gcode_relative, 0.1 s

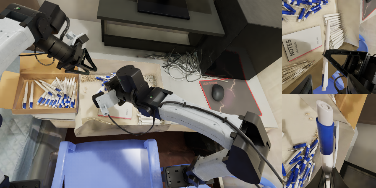R 337 -2 159, 59 53 -61, 46 40 80, 9. L 365 62 218, -12 -72 -68, -15 -67 73, 41. Camera 5 0 715, 46 -20 -87, -10 -98 18

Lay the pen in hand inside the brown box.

T1 G91 G1 X0.2 Y-0.4 Z-0.3 A-0.1 B0.0 C0.0 S0.0
T2 G91 G1 X5.1 Y-7.3 Z-5.1 A0.2 B0.4 C-1.4 S41.1
